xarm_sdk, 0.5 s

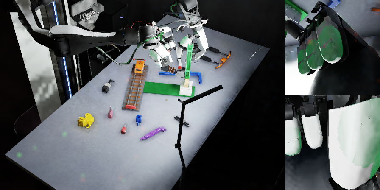R 467 70 195, -9 -6 -99, 31 -95 3, 31, tips 34 100 73, 35 44 78, 22 75 8, 38 73 -4, 53 71 -16. L 491 212 121, -7 -83 -55, 67 37 -64, 26, tips 27 -99 79, 26 -47 80, 19 -74 16, 36 -73 4, 52 -73 -7. Camera 999 -866 1044, -40 59 -70, 83 56 0
right.set_servo_cartesian([467.2, 69.5, 194.7, 178.4, 6.1, 17.9])
right.set_gripper_position(281)
right.move_thumb(33.8, 100.4, 72.9)
right.move_index(34.8, 44.4, 78.0)
right.move_middle(21.8, 75.0, 8.3)
right.move_ring(38.1, 72.6, -4.4)
right.move_little(53.3, 70.8, -16.1)
left.set_servo_cartesian([490.5, 212.2, 121.4, -130.8, 32.0, 150.5])
left.set_gripper_position(231)
left.move_thumb(27.2, -99.0, 78.5)
left.move_index(26.1, -46.9, 80.4)
left.move_middle(19.1, -73.8, 16.0)
left.move_ring(35.5, -73.3, 4.2)
left.move_little(51.8, -73.2, -7.4)

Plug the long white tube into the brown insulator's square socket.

right.set_servo_cartesian([458.5, -5.6, 189.5, 179.0, 4.4, 5.6])
right.set_gripper_position(329)
right.move_thumb(33.8, 99.9, 72.8)
right.move_index(34.8, 44.7, 77.9)
left.set_servo_cartesian([456.8, 264.2, 109.6, -144.7, 32.7, 146.5])
left.set_gripper_position(288)
left.move_thumb(27.3, -98.2, 78.3)
left.move_index(26.1, -47.4, 80.2)
